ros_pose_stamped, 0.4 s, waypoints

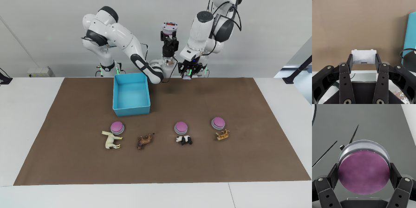R 261 75 483, 2 -4 100, -86 -52 0, 79. L 399 187 266, -1 -3 -100, 1 -100 3, 49. Camera 1052 -27 891, -58 3 -81, 2 100 2
right_pose: {position: {x: 0.2615, y: 0.0748, z: 0.4829}, orientation: {x: 0.019, y: -0.012, z: 0.871, w: 0.491}}
right_gripper: {position: 0.0790}
left_pose: {position: {x: 0.3986, y: 0.1869, z: 0.2658}, orientation: {x: 1.000, y: 0.003, z: -0.006, w: 0.017}}
left_gripper: {position: 0.0491}

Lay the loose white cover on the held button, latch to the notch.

right_pose: {position: {x: 0.2614, y: 0.0748, z: 0.4832}, orientation: {x: 0.019, y: -0.012, z: 0.871, w: 0.491}}
right_gripper: {position: 0.0395}
left_pose: {position: {x: 0.3684, y: 0.1684, z: 0.4378}, orientation: {x: 0.997, y: -0.076, z: -0.001, w: -0.007}}
left_gripper: {position: 0.0301}
